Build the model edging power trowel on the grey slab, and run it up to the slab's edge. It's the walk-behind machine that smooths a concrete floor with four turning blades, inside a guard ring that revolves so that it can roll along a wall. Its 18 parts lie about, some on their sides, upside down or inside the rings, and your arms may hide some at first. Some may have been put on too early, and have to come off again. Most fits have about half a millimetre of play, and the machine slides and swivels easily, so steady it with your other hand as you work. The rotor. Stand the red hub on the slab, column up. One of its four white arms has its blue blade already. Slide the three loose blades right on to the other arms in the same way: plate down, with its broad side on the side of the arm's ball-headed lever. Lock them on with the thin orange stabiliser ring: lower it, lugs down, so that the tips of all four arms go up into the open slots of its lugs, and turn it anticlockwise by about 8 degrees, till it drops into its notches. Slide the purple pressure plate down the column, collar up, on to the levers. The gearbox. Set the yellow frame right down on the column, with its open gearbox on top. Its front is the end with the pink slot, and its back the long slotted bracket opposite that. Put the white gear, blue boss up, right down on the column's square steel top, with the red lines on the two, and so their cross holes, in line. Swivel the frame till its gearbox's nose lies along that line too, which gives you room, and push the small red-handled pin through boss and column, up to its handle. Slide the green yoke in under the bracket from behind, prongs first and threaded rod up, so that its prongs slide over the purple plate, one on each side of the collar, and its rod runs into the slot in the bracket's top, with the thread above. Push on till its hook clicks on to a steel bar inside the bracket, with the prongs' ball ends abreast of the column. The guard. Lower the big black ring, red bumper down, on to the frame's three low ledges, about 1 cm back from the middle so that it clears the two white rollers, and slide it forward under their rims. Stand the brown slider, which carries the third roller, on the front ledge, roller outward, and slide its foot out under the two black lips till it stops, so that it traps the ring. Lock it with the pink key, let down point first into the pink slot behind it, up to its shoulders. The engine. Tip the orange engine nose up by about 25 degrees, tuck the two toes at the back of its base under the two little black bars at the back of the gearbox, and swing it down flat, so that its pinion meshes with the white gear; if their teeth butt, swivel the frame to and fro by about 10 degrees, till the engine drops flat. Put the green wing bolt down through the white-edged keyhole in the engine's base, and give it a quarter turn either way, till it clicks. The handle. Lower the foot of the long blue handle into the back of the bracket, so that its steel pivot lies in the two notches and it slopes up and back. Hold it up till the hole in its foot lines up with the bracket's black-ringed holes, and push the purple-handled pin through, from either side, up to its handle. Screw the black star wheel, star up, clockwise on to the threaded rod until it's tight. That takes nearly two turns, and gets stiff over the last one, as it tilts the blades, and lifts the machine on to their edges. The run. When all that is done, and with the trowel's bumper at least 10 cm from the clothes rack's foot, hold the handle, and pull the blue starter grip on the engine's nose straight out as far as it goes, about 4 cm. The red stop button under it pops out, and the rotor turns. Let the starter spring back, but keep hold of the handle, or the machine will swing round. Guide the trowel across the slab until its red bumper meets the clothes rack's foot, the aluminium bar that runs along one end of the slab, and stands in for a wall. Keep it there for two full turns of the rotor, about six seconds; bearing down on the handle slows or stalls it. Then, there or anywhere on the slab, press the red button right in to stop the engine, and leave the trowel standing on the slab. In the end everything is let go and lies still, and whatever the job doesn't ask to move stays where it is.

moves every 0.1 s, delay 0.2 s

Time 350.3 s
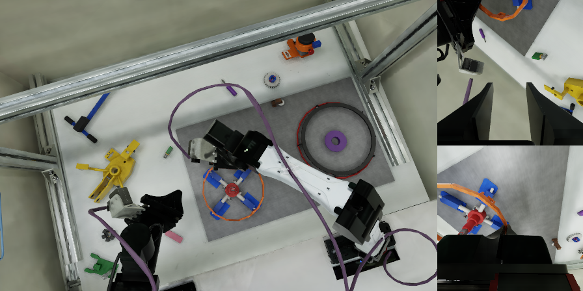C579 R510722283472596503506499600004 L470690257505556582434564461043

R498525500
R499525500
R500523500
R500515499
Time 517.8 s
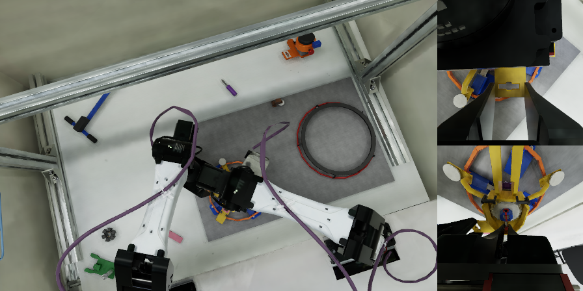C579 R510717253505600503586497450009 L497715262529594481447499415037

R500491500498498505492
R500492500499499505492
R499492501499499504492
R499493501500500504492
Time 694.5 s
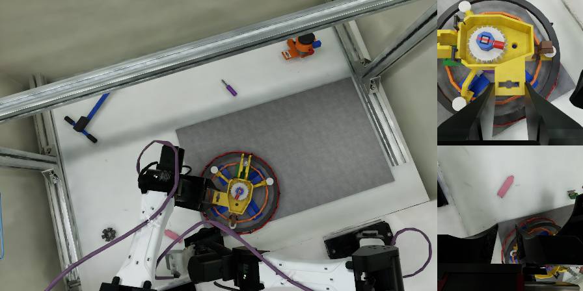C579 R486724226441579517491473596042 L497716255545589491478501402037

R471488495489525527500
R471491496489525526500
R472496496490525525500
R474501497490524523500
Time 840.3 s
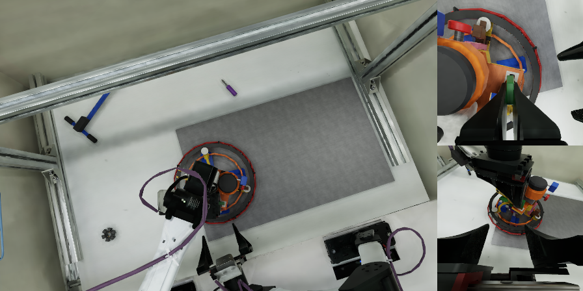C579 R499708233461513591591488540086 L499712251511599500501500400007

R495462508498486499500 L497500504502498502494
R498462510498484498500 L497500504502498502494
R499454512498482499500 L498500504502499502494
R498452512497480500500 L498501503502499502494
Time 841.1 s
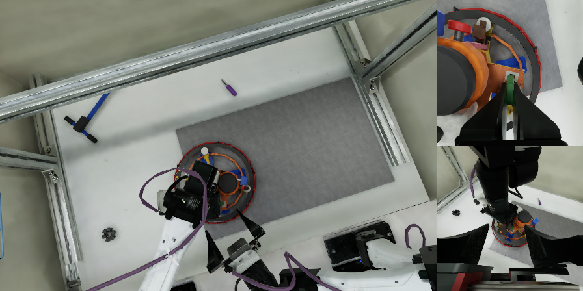C579 R501680242442516580580493560086 L499712251511599500502500400007

R500477508499474496500 L498500504502499502494
R499480507499471495500 L498500504502499502494
R500484509499468495500 L498501504502499502494
R501483509499467497500 L498500504502498502494
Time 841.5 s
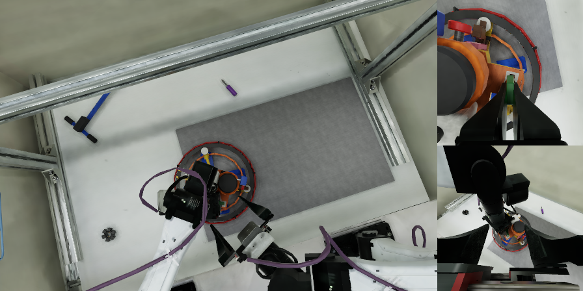C579 R504669248429518568568494573086 L499712251511599500502500400007

R499488504499465499500 L498499503502499502494
R497494500499464499500 L499498502
R496504499499464499500 L499497502501500501494
R498511498499464499500 L499496501
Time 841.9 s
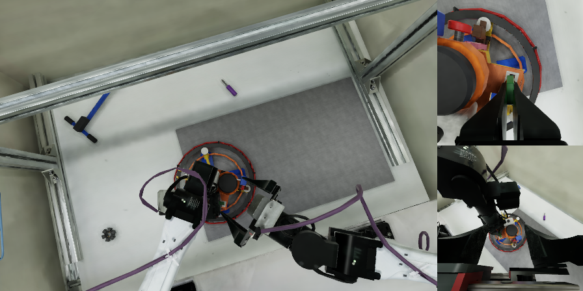C579 R507665256417522551551494586086 L499712251511599500502500400007

R499520498498464500500 L499496501
R500525497498463501500 L499496501
R499531497499463502500 L499496501
R497534498500464503500 L499496501
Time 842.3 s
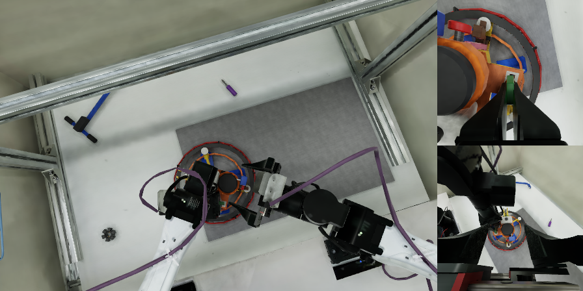C579 R510669262408527530530497595086 L499712251511599500502500400007

R495528496501469504500 L499496501
R496526495501471506500 L499496501
R496521495502474507500 L499496501
R497521497503477507500 L499496501
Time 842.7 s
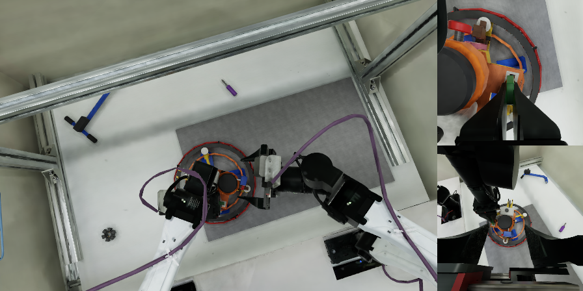C579 R513682266405532506507502600086 L499712251511599500502500400007

R498520498503480506500 L499496501
R498511496503484506500 L499496501
R498508496503486507500 L499496501
R498507497503488506500 L499496501
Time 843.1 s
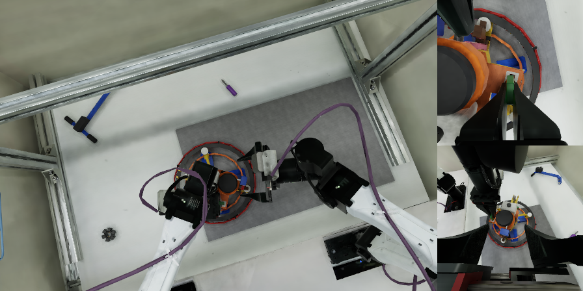C579 R513690267405531491492504600086 L499712251511599500502500400007

R499510498502489505500 L499496501
R499511498501490504500 L499496501
R500510498501491504500 L499496501
R500509498501491505500 L499496501
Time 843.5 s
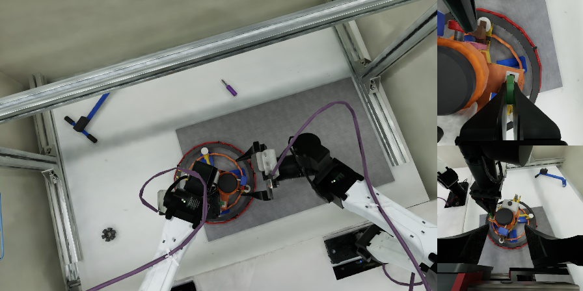C579 R513693267405529486486503599086 L499712251511599500502500400007

R500509498501491505500 L499496501
R500508498501492504500 L499496501
R499505497501492504500 L499496501
R499503496501493504500 L499496501
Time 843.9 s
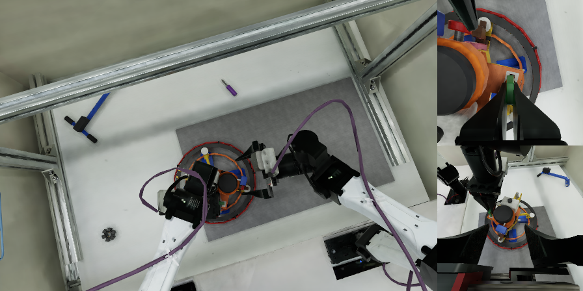C579 R513696268406529483483503598086 L499712251511599500502500400007

R499501496501494504500 L499496501
R500501497501494504500 L499496501
R500501497501495504500 L499496501
R500501497500495504500 L499496501
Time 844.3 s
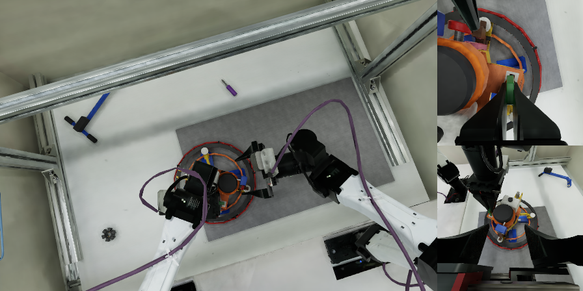C579 R513697268406529481481502598086 L499712251511599500502500400007

R500501497500495503500 L499497501
R499500497500496502500 L499497501
R499499498 L500497501
R499498499 L502497501
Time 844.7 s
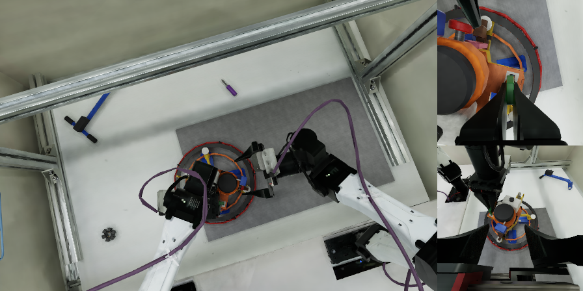C579 R513697268406526478478502598086 L498712251510600500502500400007

L503497502
L504497502
L504497502
L504497502
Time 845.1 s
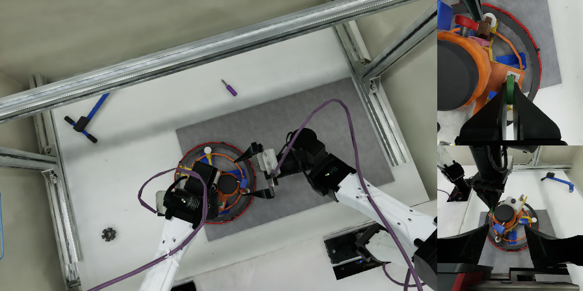C579 R513697267406525476476501597086 L497712251508600500503500400008

L504497502
L504497502
L503498502
L503498502
L503498502
L502498502
L502499502
L502499502
L502499502
L502499502
L502499502
L502499502
L502499501
L502499501
R496501498500502501493 L502499501
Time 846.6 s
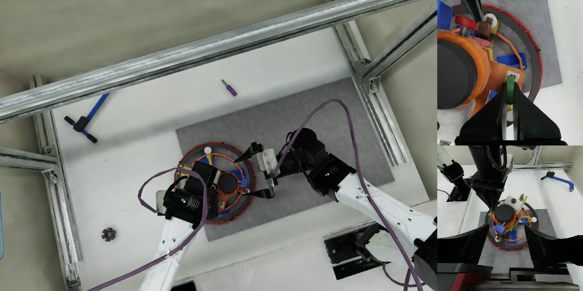C579 R513697267406526477476501597086 L497711251508600500502500400008

R492503496500503501493
R487506492501505501495
R485509489500506501500
R487511489499506500500
R489510493499506500500
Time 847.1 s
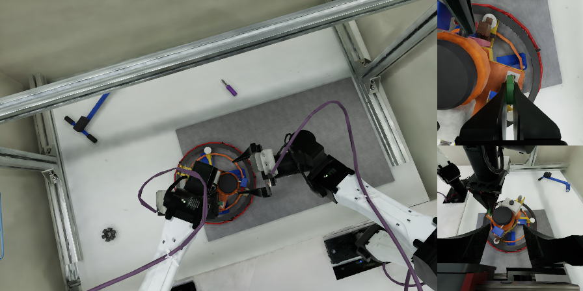C579 R511697267405526480479500598079 L498711251508600500502500400008

R491508497499506501500
R492508496500505501500
R493509494499504501500
R495507495499503501500
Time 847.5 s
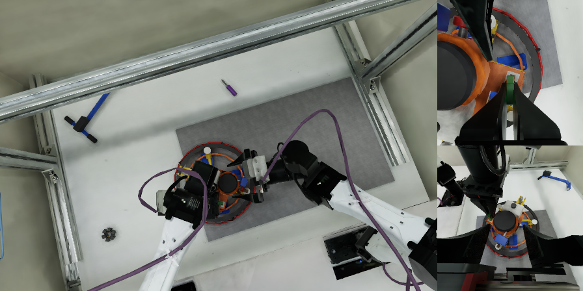C579 R508699265405526484484500599079 L498711251509600501502500400008

R495506495
R494507496
R495507495
R496506494
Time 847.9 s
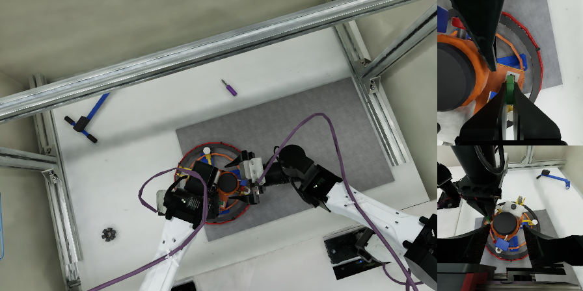C579 R506700265404526487487500599079 L498711251509600501502500400008

R499503495
R499501495
R500501495
R500501495500500501460
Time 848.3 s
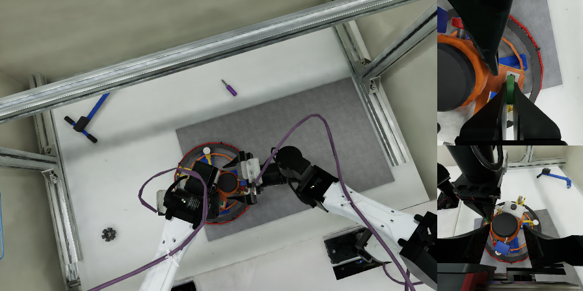C579 R505702265404527487487500599079 L498711251509600501502500400008

R501502495500500501460
R501501497500500501460
R501500498500500500460
R500501498500500500460
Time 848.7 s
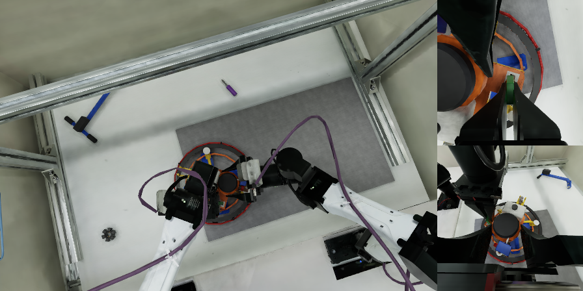C579 R504702264404526487487501599063 L498711251509600501502500400008

R500500498500500500460
hold
R501500498
hold
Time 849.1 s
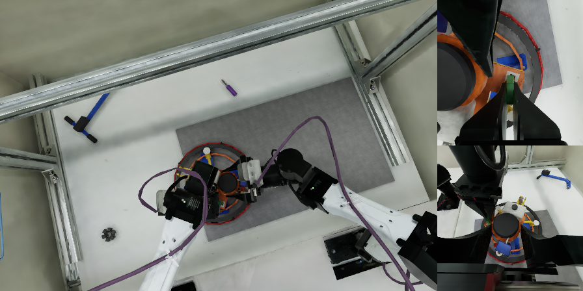C579 R504702264404525488487500599063 L498711251509600500502500400008

hold
hold
hold
hold
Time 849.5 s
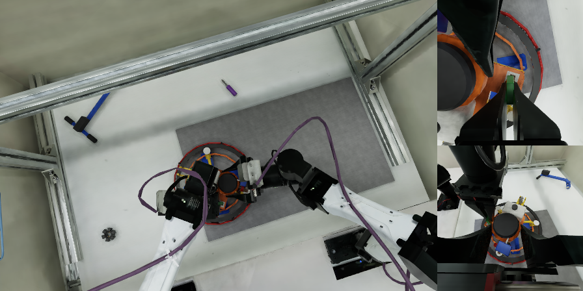C579 R504702264404525488488500599063 L498711251509600500502500400008

R501501499500501499490 L500500500
R502501499500503499490 L500501500
R503501498500506499490
R505501498499509500490 L500502500
R506501499499512500490 L500502501
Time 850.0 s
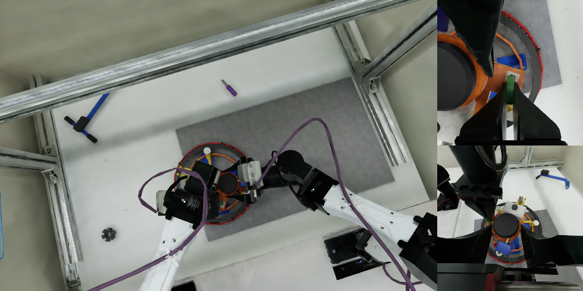C579 R505702263404525490489500599063 L498711251508600500502500400008

R506501500499513500490 L499502502
R505500500499514500490 L499502503
R505500501499514500490 L498502504
R505501501499514500490 L498502504
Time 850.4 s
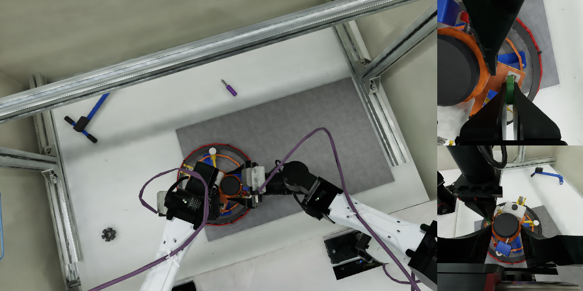C579 R506702262403525500500500600063 L498711250509600499501499400008

R505500501499514500490 L499502504
R504500502499514500490 L500502503
R504500502498515500490 L500501503
R504500502498515500490 L500501503
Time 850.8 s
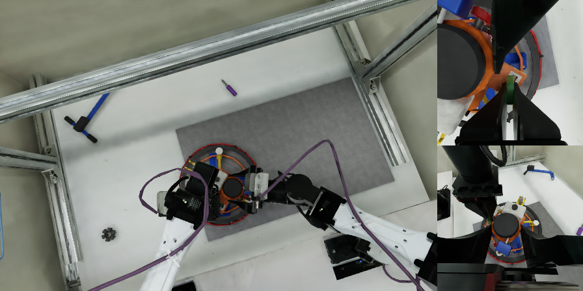C579 R508702261404525512512499599063 L498711250509600499501499400008

R504500501497515501490 L500501503
R504500501497514501490 L500501503
R504500501497514501490 L500501503
R504500501497514501490 L500501502
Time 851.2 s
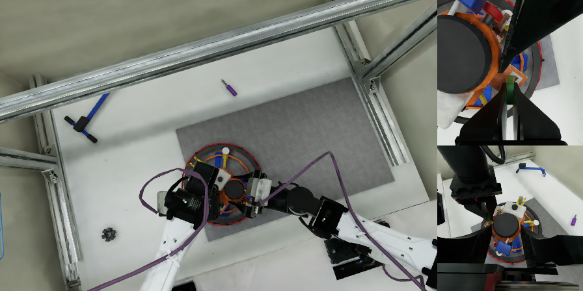C579 R509702260406526524525498597063 L498712250509600499501499400008

R504500500497514501490
R503500500497513501490
R503500499497513501490
R503500499497512501490
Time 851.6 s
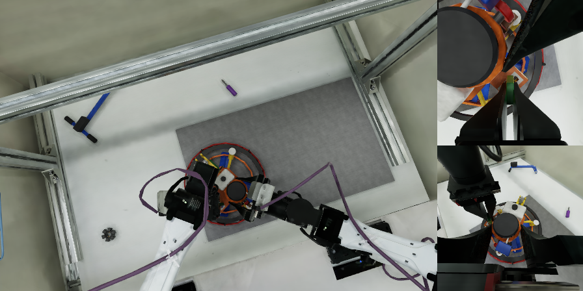C579 R510702259410525536536498593063 L498712250509600500501500400008

R503500499497512501490
R502500499497510501490
R502500499497508501490
R501500500497505501490
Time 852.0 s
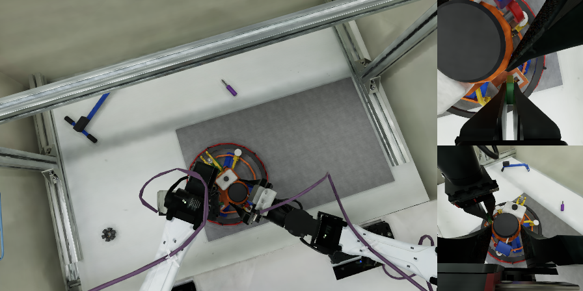C579 R511702259415525546546497589063 L498712251509600501501501400008

R500500500497503501490
R499500500497502501490 L499500498
R499500499497501501490 L499500498
L499500498
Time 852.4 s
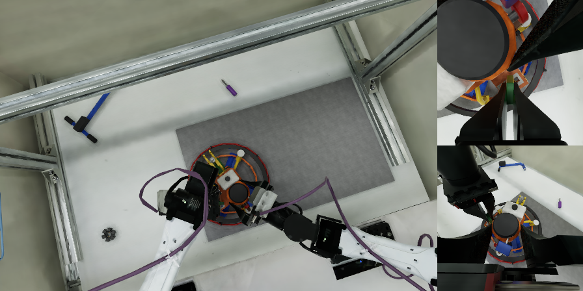C579 R511702258417525549550498586063 L498712251509600501501501400008

L499500498
L499500498
L500500498
L500500498
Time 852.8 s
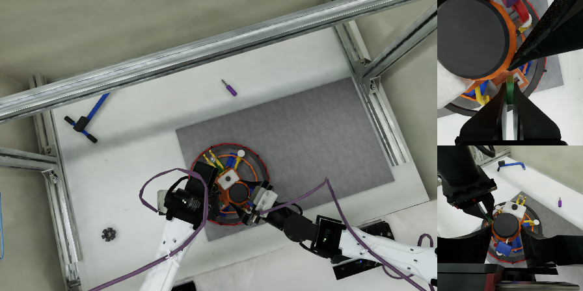C579 R512702258417525550551499586063 L498712251509600501501501400008

L499500498
L499500498
L499500498
L500500498
L500500498
L499500498
L499500498
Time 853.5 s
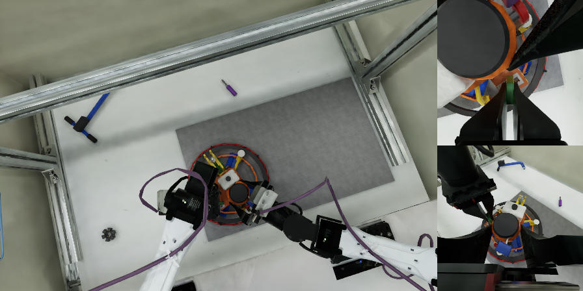C579 R512702258417526550552499586063 L498712251509600501501501400008

L499501498
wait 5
R499499499500501500490
R499499498500503500490
R500499497500506500490
R501500496500509501490
R501499495500510501490
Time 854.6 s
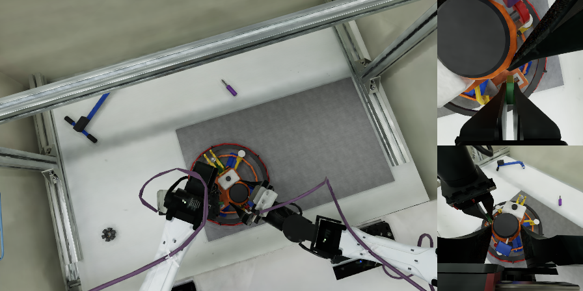C579 R512702258418526551553500585063 L498711251509600501501501400007

R501499496500511501490
R502499497500512501490
R502499498501513501490
R502499498501513501490
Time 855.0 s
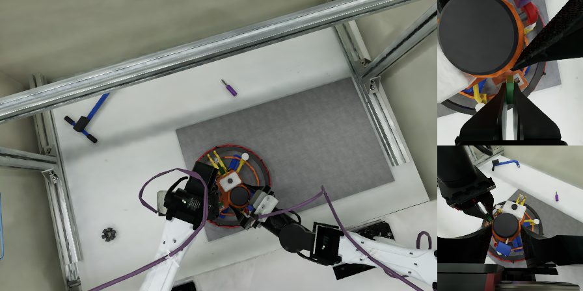C579 R512702256423526558560500580063 L498712250509600500501500400008

R502499498501513500490
R502499498501514500490 L500500502
R502499498501514500490 L501500502
R502499497501514500490 L501500502
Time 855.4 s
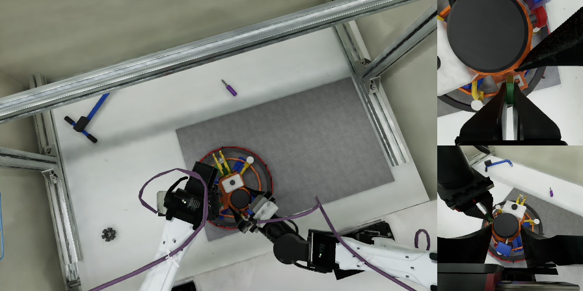C579 R513702255430526567569500572063 L498712250509600500501500400008

R502499497501514500490
R502499497501514500490
R502499497501515500490
R502499497501514500490
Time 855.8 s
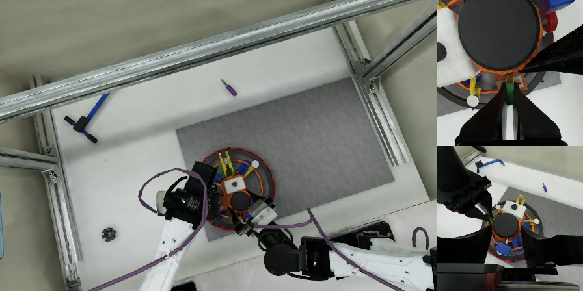C579 R513702253439527575578500563063 L498711250509600500502500400008

R502499497501514500490
R502499497501513500490
R501499497502512500490
R501499497502510500490
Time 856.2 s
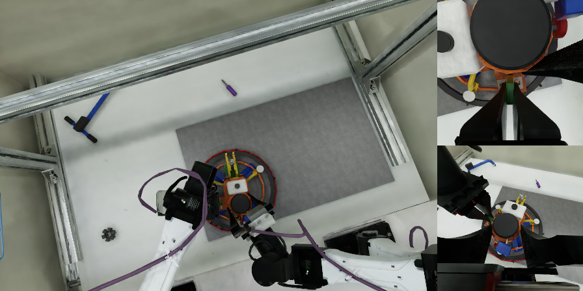C579 R513702252450527582585501552063 L498711251509600500502500400008

R501499497502509500490
R501499497501508500490
R500499497501507499490
R500500498502504499490
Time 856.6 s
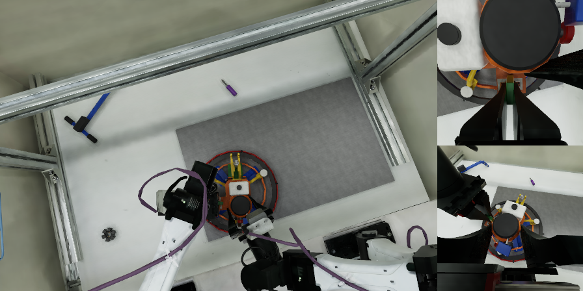C579 R513702251458526587590501543063 L498711251509600501502501400008

R500500498502502499490
hold
hold
hold
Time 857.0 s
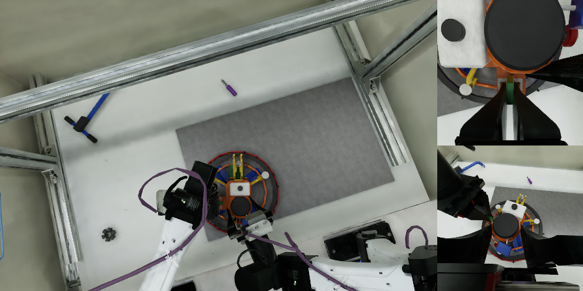C579 R513702251462527589592501539063 L498711251509600501502501400008

L499500499
L498499500500499500494
L498499501501499500517
L498499501501500500517
